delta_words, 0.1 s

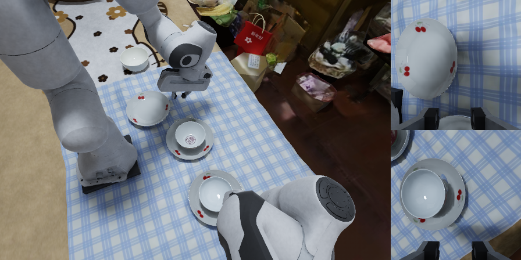R 154 607 93, -22 97 6, 93 23 -30, 31. L -63 653 543, -35 92 -18, 85 39 35, 31. Camera 774, 0 86 51, 100 0 0

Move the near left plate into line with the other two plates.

R right 0 close 1 L left 22 down 26 away 23 tipaway 1 cw 1 tipleft 2 close 1
